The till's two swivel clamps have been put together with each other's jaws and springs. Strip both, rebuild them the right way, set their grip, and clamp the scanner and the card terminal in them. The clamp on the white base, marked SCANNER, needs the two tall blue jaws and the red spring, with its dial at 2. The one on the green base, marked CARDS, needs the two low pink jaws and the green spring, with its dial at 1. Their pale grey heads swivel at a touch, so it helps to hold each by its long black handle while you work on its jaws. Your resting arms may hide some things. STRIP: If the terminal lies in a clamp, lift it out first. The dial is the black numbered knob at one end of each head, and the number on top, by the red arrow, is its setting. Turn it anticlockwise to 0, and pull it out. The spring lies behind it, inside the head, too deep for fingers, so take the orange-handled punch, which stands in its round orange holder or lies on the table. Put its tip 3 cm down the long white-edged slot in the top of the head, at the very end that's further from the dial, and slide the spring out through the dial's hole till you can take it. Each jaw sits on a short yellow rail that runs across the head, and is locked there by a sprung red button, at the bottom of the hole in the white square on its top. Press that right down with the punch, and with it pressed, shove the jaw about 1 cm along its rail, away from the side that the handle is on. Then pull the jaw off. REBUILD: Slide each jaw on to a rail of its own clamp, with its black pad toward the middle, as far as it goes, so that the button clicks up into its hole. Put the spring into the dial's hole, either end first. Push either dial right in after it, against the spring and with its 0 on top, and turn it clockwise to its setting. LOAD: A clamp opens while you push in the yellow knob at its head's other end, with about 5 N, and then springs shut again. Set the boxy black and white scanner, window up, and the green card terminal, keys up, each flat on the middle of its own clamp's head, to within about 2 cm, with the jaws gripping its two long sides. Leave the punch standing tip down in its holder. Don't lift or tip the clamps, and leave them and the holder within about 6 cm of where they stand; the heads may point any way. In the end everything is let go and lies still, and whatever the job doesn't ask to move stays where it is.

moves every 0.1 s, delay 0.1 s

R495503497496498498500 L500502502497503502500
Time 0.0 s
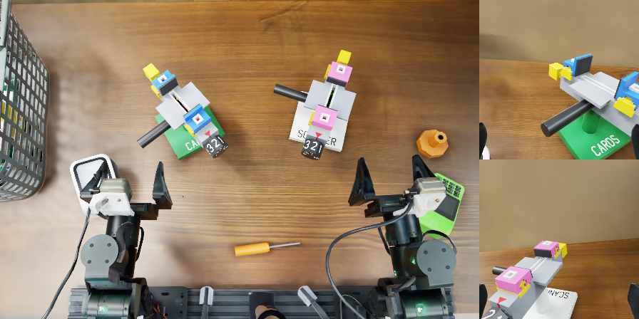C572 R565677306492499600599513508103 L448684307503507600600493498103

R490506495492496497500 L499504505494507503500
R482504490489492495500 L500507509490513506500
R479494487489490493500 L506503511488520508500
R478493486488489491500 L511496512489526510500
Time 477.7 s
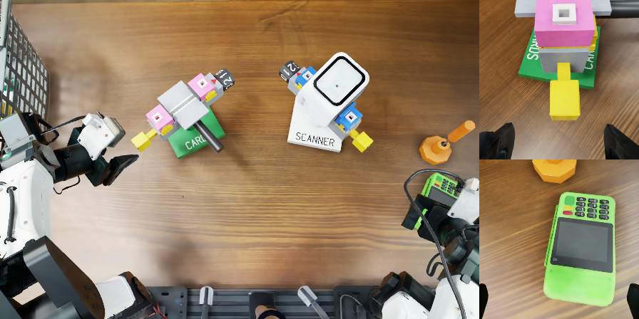C572 R597703285520584550591503458102 L442698320558565550564502423063

R513499492496510499500 L502501496500499496500
R513499491495510499500 L501499498
R511499493496508499500
R509498495498506498500
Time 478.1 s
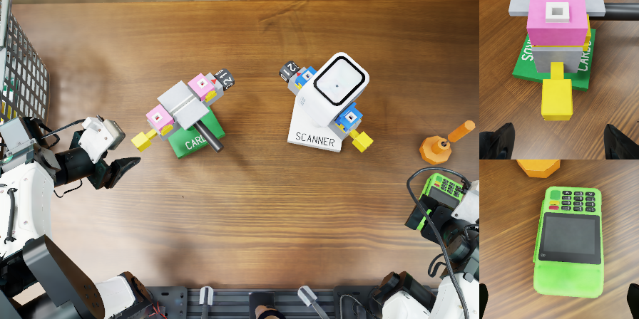C572 R598703283523586545588502453102 L442698319559563550565500424063

R507498497499505498500
R506498497499504499500
R506498498499503499500
R505498498
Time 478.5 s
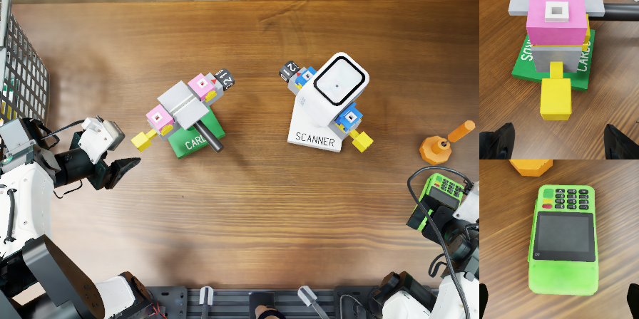C572 R599703283524586545587501451102 L442698319559563550565500424063

R504498498
R503499499
R502500499
hold
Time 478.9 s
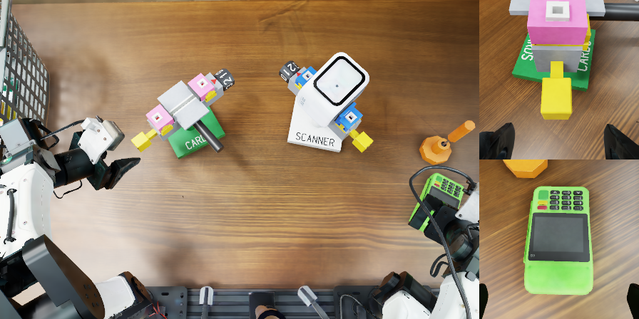C572 R600702282525586544586500450102 L442698319559563550565500424063

hold
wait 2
R501508504 L504505505501500501500
R502517507501501500500 L508509510
R503525508 L512513511500499501500
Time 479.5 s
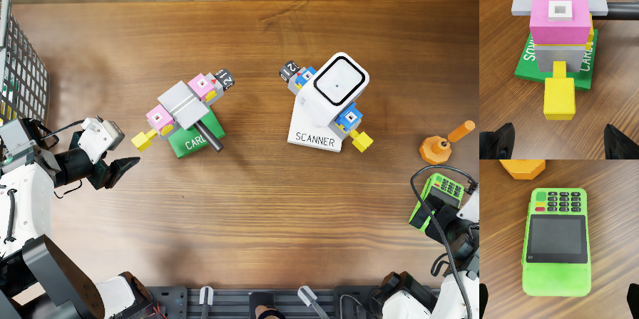C572 R602702284528584546586499449102 L441698321558562553565504424063

R498535504498501502500 L517515508
R497535502497500503500 L518519505495500498500
R496533501497500503500 L517518505495500498500
R496530500497500502500 L513516502494499499460
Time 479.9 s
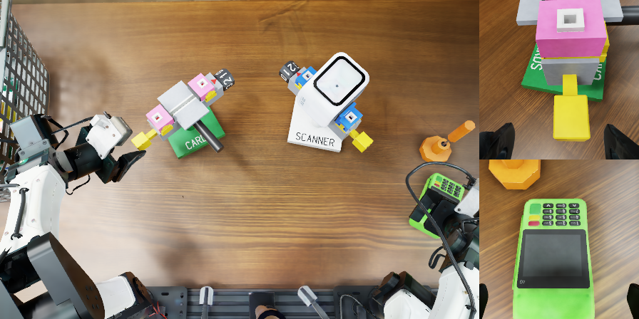C572 R604710287528584546585500448102 L445701325557560555565507425053

R495529500497499502500 L510514498493499499460
R496529500498499502500 L507511498494500499478
R496529500498499502500 L506510499495500500500
R493523497497499502500 L505510499495500500500
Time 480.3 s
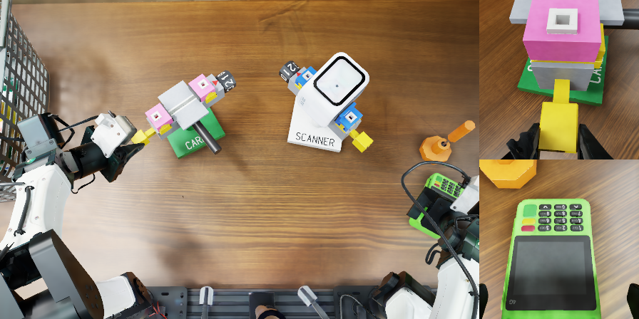C572 R606716289529584546585499448102 L446702325557561555566506425025

R492517495497499502500 L506509499495500500500
R493512495 L504509499496500500506
R493511495 L503509499496500500500
R493511495 L504511500497500501500
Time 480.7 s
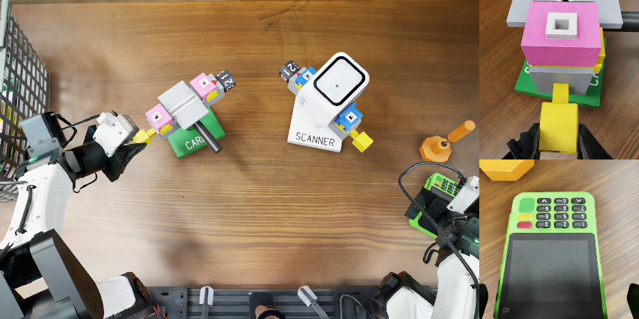C572 R605718289528585544585499448102 L447702325559561554566504425025

R493510496 L505513502497500501500
R495507497 L506513503497500501500
R497503499 L506512502497499501500
L505512501496499502500
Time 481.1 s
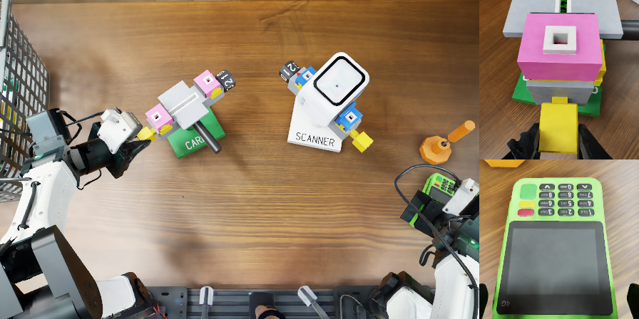C572 R603720288526586543586500448102 L449702327560559554565504424025

L505512501496499502500
L505512502496499502500
L506512503496499503500
L506512502496499502500
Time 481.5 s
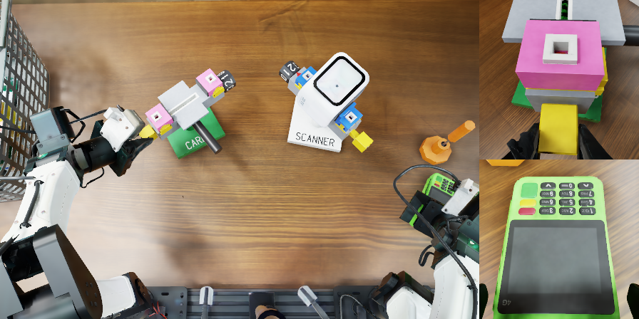C572 R603720288527586543586500448102 L450702328559559554566503425025

L505512500496500502500
L505512500496500502500
L505511500496500502500
L505511500496500502500
L505511500496500502500
L505511500496500502500
L505511500496500502500
L505511500496500502500
L505511500496500502500
L505511500496500502500
L505511500496500502500
L505511500496500502500
R500500500500500500460 L505511500496500502500
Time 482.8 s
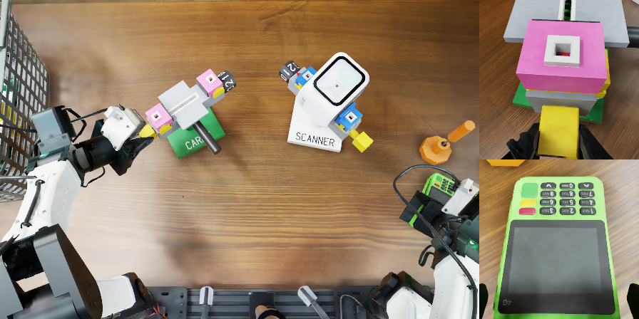C572 R603720288527586543586500448092 L450702328559560555566503425025

R500501500500500500460 L505511500496501502500
R500501500500500500475 L505511500497501502500
R500501500500500500485 L505511500497501502500
R500501500500500501485 L505511500497501502500
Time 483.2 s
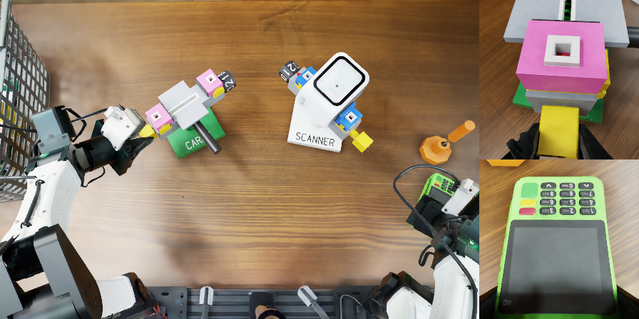C572 R603720288527586543586500448073 L450702328559560555566503425025

R500500500500500501485 L505511500497501502500
R500492500 L505511500496501502500
R500483499 L505511500496501502500
R501473500 L505511500497501502500
R504463504 L505511500497501502500
R507458509504500497490 L505511500497501502500
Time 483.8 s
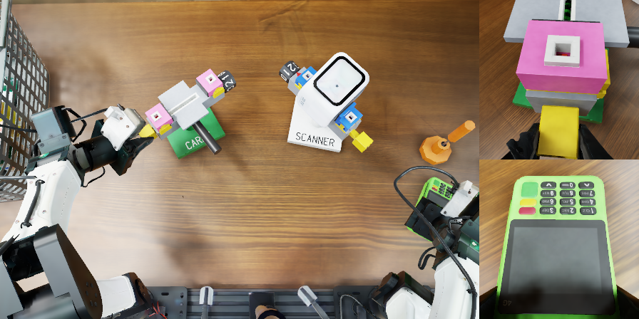C572 R600718284523590538586501448073 L450702328559560555566503425025

R510453513506500495490 L505511500497501502500
R511460513506500495490 L505511500497501502500
R510470511506500495490 L505511500496501502500
R508478509505500496490 L505511500497501502500
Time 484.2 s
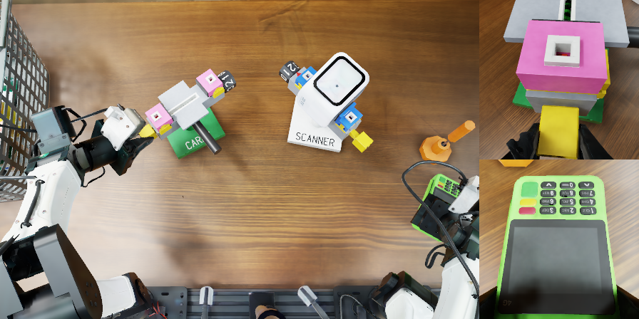C572 R602711286524589540586500448073 L450702328559560555566503425025

R507480508505500497490 L505511500497501502500
R507481508505500497490 L505511500496501502500
R507480508505500497490 L505511500497501502500
R506483507504500497490 L505511500497501502500
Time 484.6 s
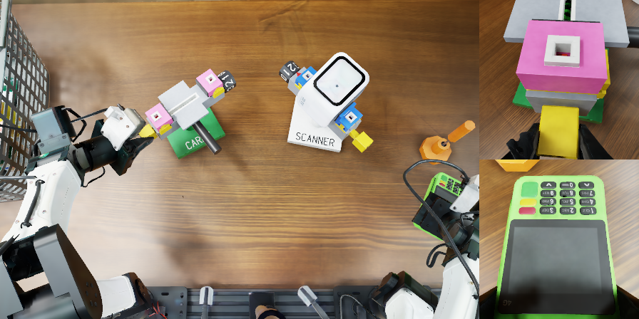C572 R603709287525587542586500448073 L450702328559560555566503425025

R504488505503500498490 L505511500497501502500
R502496501 L505511500497501502500
R500499500 L505511500496501502500
L505511500496501502500
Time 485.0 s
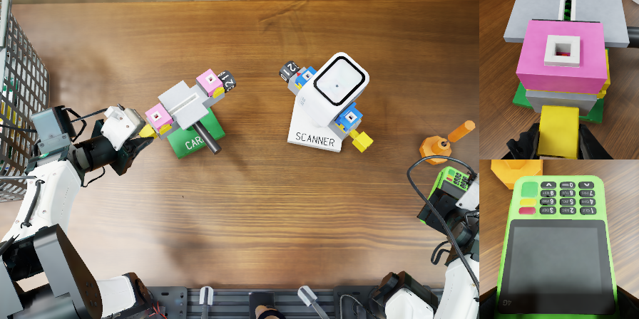C572 R603707287527586543585500448073 L450702328559560555566503425025

L505511500497501502500
L505511500497501502500
R497499500500495500490 L505511500497501502500
R494498500500491500490 L505511500496501502500
R483494499500484500490 L505511500497501502500
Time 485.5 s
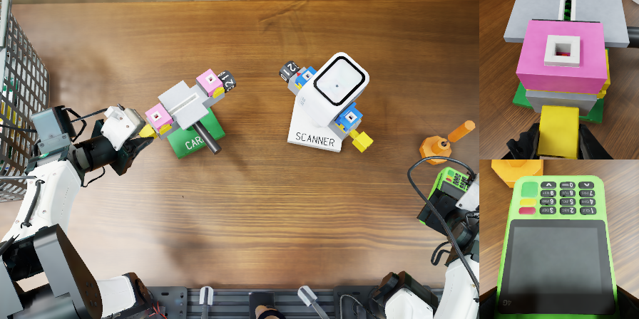C572 R603707287525587543587500450073 L450702328559560555566503425025

R472490498500479500490 L505511500497501502500
R463486499501477500490 L505511500497501502500
R459485501502478499490 L505511500496501502500
R459485502502481500490 L505511500496501502500
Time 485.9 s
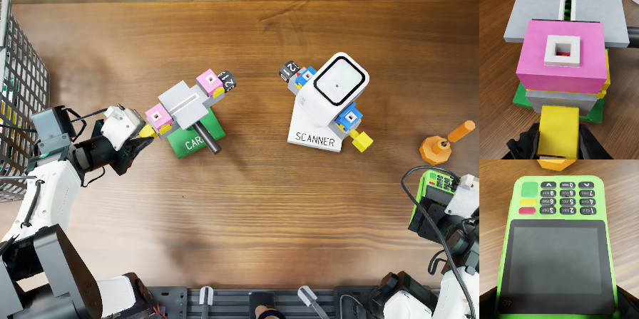C572 R592703285515587546595499470073 L450702328559560555566503425025

R460486500502485500490 L505511500497501502500
R461486499501488500490 L505511500497500502500
R462487497500491500490 L505511500496501502500
R479492498 L505512499496501502500
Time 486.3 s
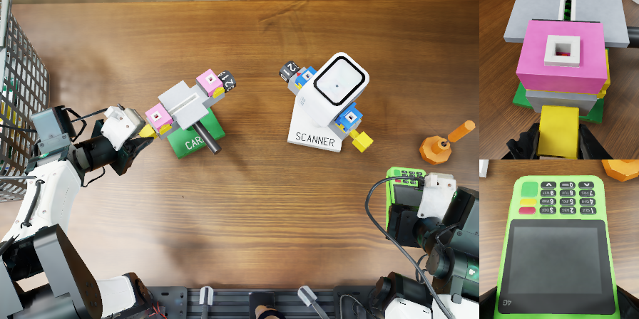C572 R576698284503586550600500494073 L450702328559560555566503425025

R481492499500501500490 L505511500497501502500
R477491498499500499490 L505511500497501502500
R467488498500497500490 L505511500496501502500
R482492500 L505511500496501502500
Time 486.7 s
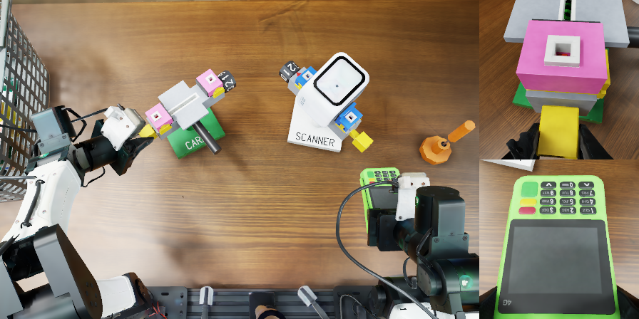C572 R565694283496586551600501507073 L450702328559560555566503425025

R484493501500505499490 L505511500497501502500
R479493501500503497490 L505511500497501502500
R469489502500499498490 L505511500496501502500
R483492504501504498490 L505511500496501502500
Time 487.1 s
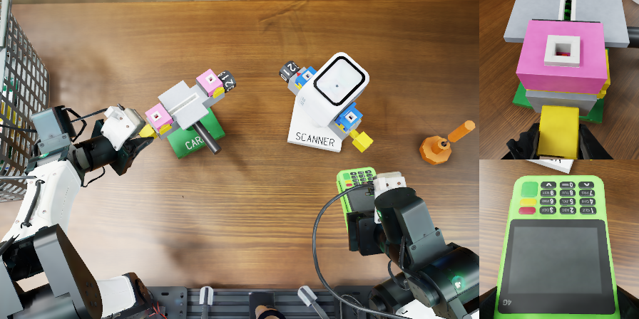C572 R554691282491587549599502516073 L450702328559560555566503425025

R484492506502504498490 L505511500497501502500
R478491506503501498490 L505511500497501502500
R468488506503497498490 L505511500497501502500
R479492507503501498490 L505511500496501502500
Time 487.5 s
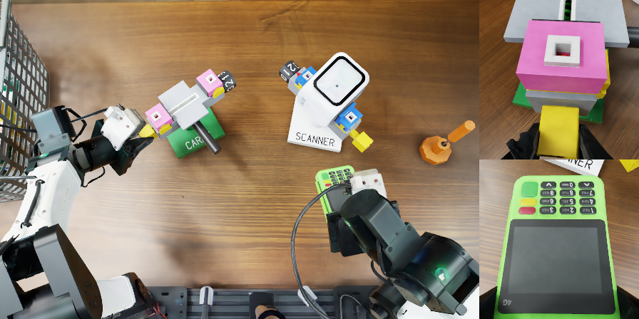C572 R544688282488587547598502522073 L450702328559560555566503425025

R478492510503500498490 L505511500496501502500
R473491511504499498490 L505511500497501502500
R464487512504495499490 L505511500497501502500
R476491510504498499490 L505511500496501502500
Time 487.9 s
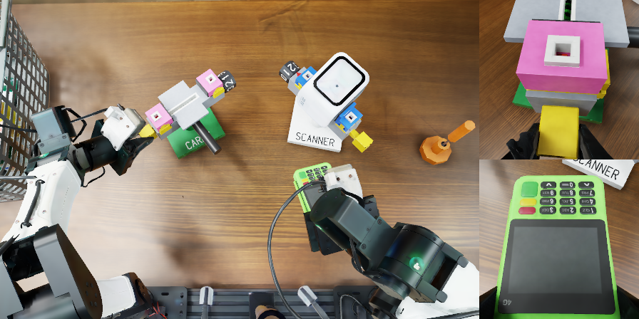C572 R534685283485588546596502528073 L450702328559560555566503425025

R477494512504497498490 L505511500496501502500
R472493514504495499490 L505511500497501502500
R462491517504493498490 L505511500497501502500
R475495512503495497490 L505511500497501502500
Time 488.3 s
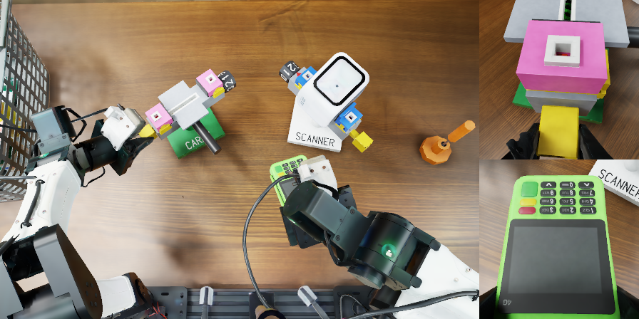C572 R524682287482587546594502533073 L450702328559560555566503425025

R474497513503493497490 L505511500496501502500
R471497516503492498490 L505511500496501502500
R462496521503489498490 L505511500497501502500
R474499514502492498490 L505511500497501502500
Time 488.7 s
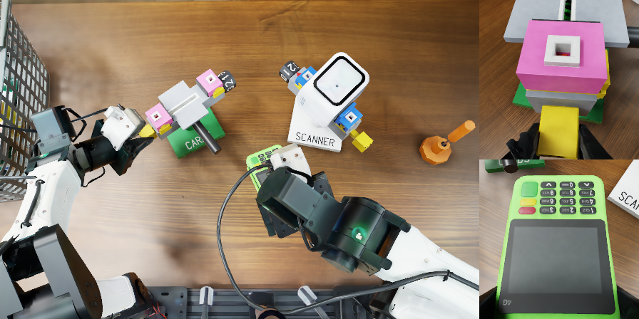C572 R514680292478586546591502541073 L450702328559560555566503425025

R476501517501491497490 L505511500497501502500
R474501522502491498490 L505511500496501502500
R466500528502489498490 L505511500496501502500
R478503520502492498490 L505511500497501502500
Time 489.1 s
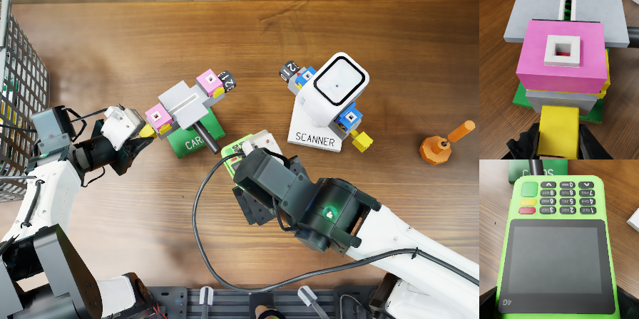C572 R504679298474586543587502550073 L450702328559560555566503425025

R481504520501491498490 L505511500497501502500
R483504522501491498490 L505511500496501502500
R481504525502492498490 L505511500496501502500
R484506521501492498490 L505511500497501502500
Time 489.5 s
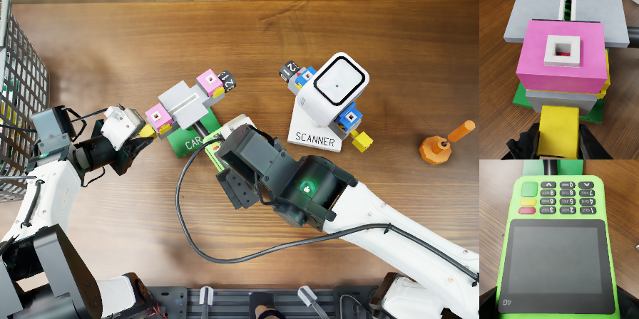C572 R498680304470586541582501557073 L450702328559560555566503425025

R487505517501493498490 L505511500497501502500
R489504516501494499490 L505511500497501502500
R491504514502495499490 L505511500496501502500
R493504512501496499490 L505511500496501502500
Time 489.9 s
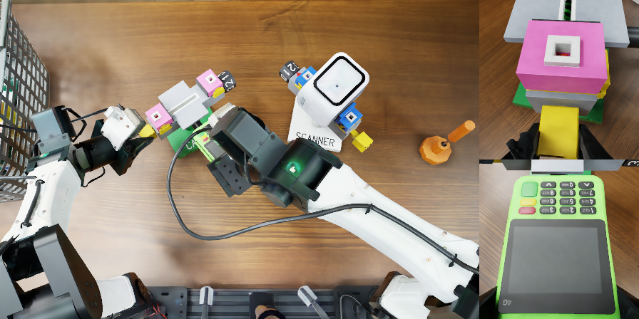C572 R495681309468586539578500563073 L450702328559560555566503425025

R494504511501497499490 L505511500497501502500
R494504511 L505511500497501502500
R494505511501498499490 L505511500496501502500
R494505511501498500490 L505511500496501502500
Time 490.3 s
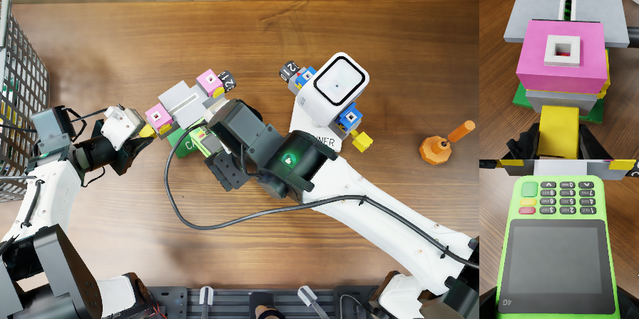C572 R494681311468587538576500565073 L450702328559560555566503425025

R496504509 L505511500497501502500
R498504506 L505511500497501502500
R498503504 L505511500497501502500
R498503504 L505511500497501502500
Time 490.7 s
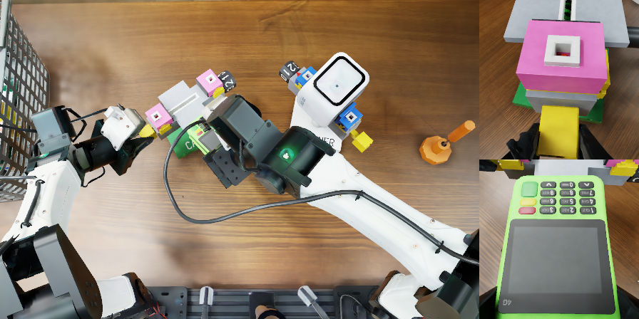C572 R493681312467586538575500566073 L450702328559560555566503425025

R498503504 L505511500496501502500
R498503505 L505511500496501502500
R499503504 L505511500497501502500
R500503503 L505511500497501502500
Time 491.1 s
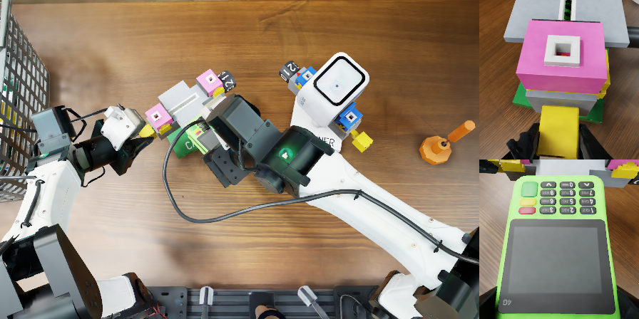C572 R493682312467586538575500566073 L450702328559560555566503425025

R500501502 L505511500497501502500
L505511500497501502500
L505511500496501502500
L505511500496501502500
L505511500497501502500
R494497510501503500490 L505511500497501502500
R486493520502505501490 L505511500496501502500
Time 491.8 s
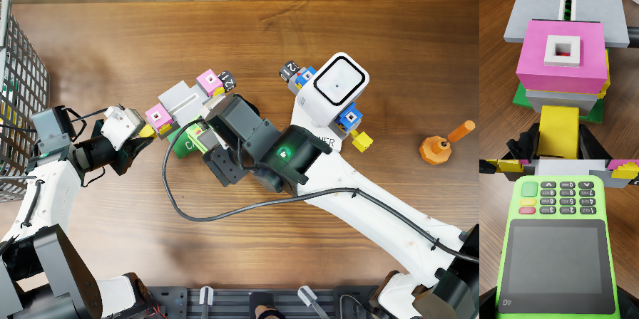C572 R492682313467586539575500566073 L450702328559560555566503425025

R480492529503506501490 L505511500496501502500
R479493532502506501490 L505511500497501502500
R485497524501506500490 L505511500497501502500
R485499524500504500490 L505511500497501502500
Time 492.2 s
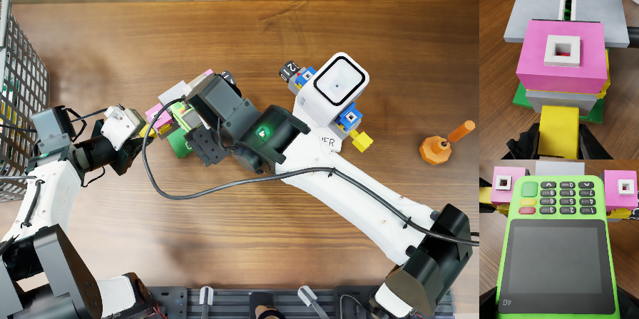C572 R483679325467584544578499562073 L450702328559560555566503425025

R484499524499503500490 L505511500496501502500
R484498524 L505511500496501502500
R487500520 L505511500497501502500
R488501515 L505511500497501502500
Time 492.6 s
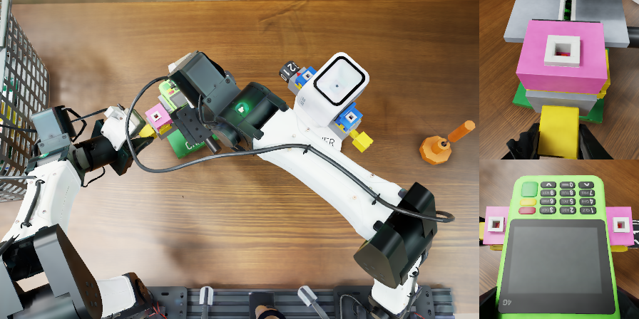C572 R478679333468584544580499560073 L450702328559560555566503425025

R489501513 L505511500497501502500
R491501510 L505511499496501502500
R493501507 L505511500496501502500
R495501504 L505511500497501502500
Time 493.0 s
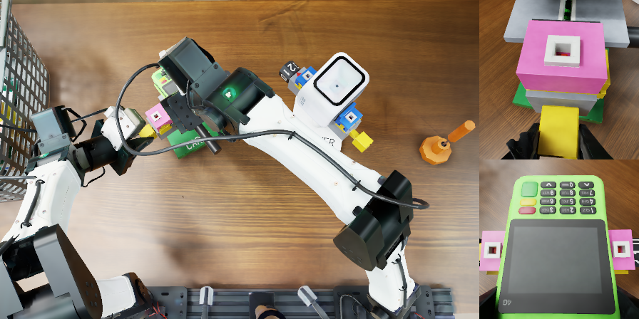C572 R474679338468583545580499560073 L450702328559560555566503425025

R498504501497499499490 L505511500497501502500
R499508499496499498490 L505511500496501502500
R499510499496499498490 L505511500497501502500
R498512498496499498490 L505511500497501502500
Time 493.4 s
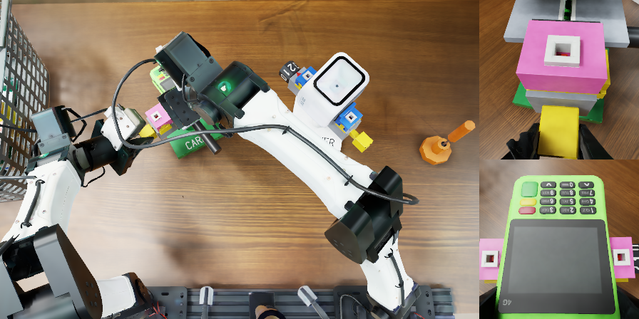C572 R474680339469585544580498560073 L450702328559560555566503425025

R499510497497499498490 L505511500496501502500
R499506497497499499490 L505511500496501502500
R500503496 L505511500497501502500
R500501496 L505511500497501502500
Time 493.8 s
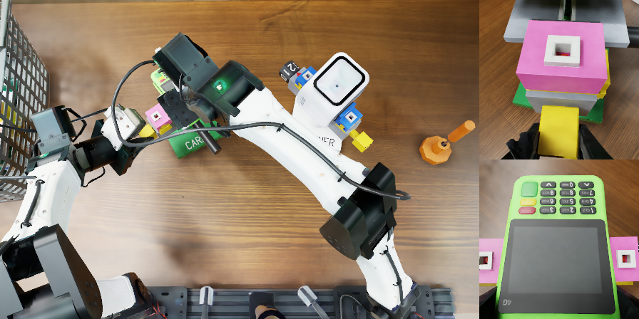C572 R473682339470585543580498560073 L450702328559560555566503425025

R500501496 L505511500497501502500
R500502496 L505511500496501502500
R500501497 L505511499496501502500
R500501498 L505511500497501502500
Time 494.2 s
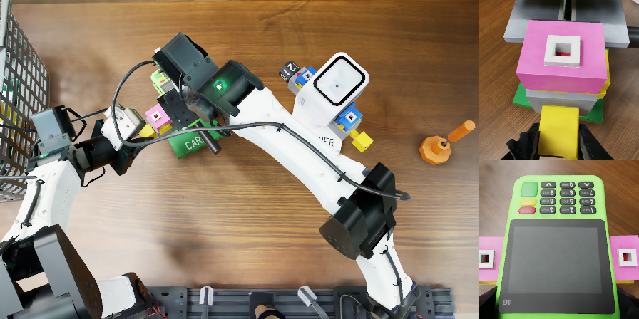C572 R473682339470586541580499560073 L450702328559560555566503425025

L505511500497501502500
L505511500496501502500
L505511500497501502500
L505511500497501502500
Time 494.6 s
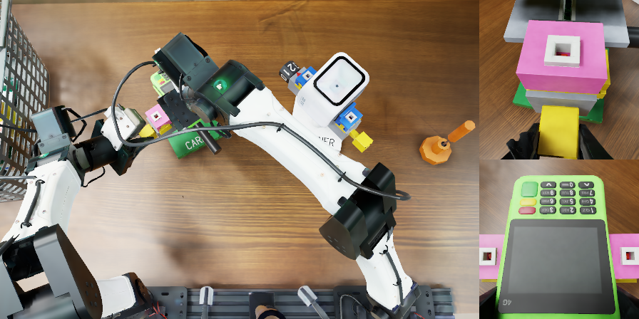C572 R473682339470586541580499560073 L450702328559560555566503425025

L505511500496501502500
L505511500496501502500
R500504500 L505511500497501502500
R501508500 L505511500497501502500
R501512500 L505511500496501502500
R502516499 L505511500496501502500
R503518497 L505511500497501502500
R503516497 L505511500497501502500
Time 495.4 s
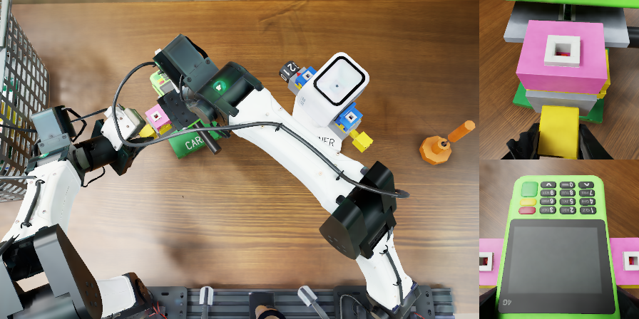C572 R473685339469586541580499560073 L450702328559560555566503425025

R503511497 L505511500497501502500
R502510495 L505511500496501502500
R500509494 L505511500496501502500
R500509494 L505511500497501502500
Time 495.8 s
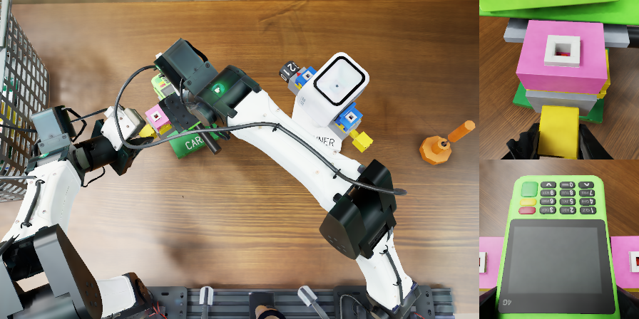C572 R473687340470586541580499560073 L450702328559560555566503425025

R500510493 L505511500497501502500
R500511494 L505511500496501502500
R501509494 L505511499496501502500
R501506494 L505511500497501502500
